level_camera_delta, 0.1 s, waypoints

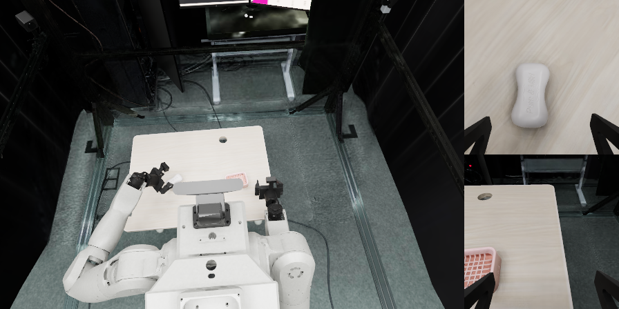R 155 1276 604, -8 37 92, 100 1 8, 89. L -359 1316 632, 47 79 39, 66 -2 -75, 89. Camera 1407, -1 86 51, 100 1 0

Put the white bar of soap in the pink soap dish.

R500500500 L498503506499505503500
